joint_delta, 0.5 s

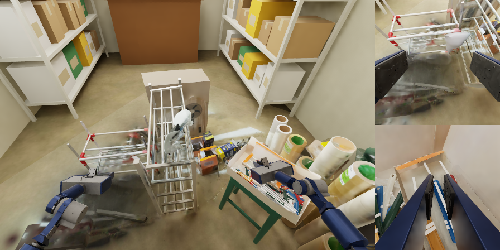R joints -82 65 77 -73 31 27 -16, 662 -377 474, 77 9 -63, 23 -96 15, 13. L joints -78 -88 106 -102 18 45 -22, 574 382 500, 74 0 -67, -1 -100 -2, 86. Torso joints 323. Base. Camera 119 -1 1243, 73 -1 -68, 0 -100 2

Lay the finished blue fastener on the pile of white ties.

R503511527428407642532487 B500500500
